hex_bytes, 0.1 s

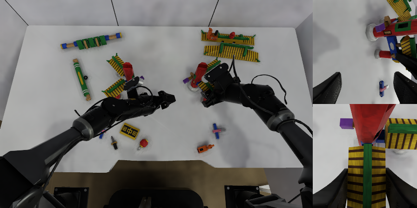R 189 661 253, -29 87 40, 79 -1 61, 43. L 29 649 206, 70 64 33, 65 -75 7, 69. Camera 750, 0 96 29, 100 0 0

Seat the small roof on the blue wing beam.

7F280181A800800800FFF8008008008008008004C7
